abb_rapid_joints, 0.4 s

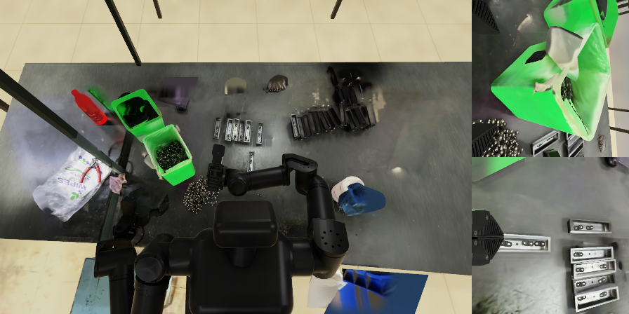R joints -64 -14 97 -107 -116 -20 -86, 406 91 66, 51 6 -86, -12 -98 -14, 0. L joints 61 10 49 -154 30 36 -33, 268 343 137, 79 -22 -58, -28 -96 -1, 108. Camera 0 27 1201, 37 -2 -93, -2 -100 2
T_ROB_R: MoveAbsJ [-64.1,-13.7,97.1,-106.5,-116.3,-19.9,-85.8], vmax, fine, tool0;
T_ROB_R: g_MoveTo 0.0;
T_ROB_L: MoveAbsJ [61.3,10.2,49.2,-153.8,29.7,36.3,-32.6], vmax, fine, tool0;
T_ROB_L: g_MoveTo 107.8;

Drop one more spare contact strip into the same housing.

T_ROB_R: MoveAbsJ [-64.8,-15.5,96.7,-109.3,-118.2,-18.7,-86.5], vmax, fine, tool0;
T_ROB_R: g_MoveTo 13.2;
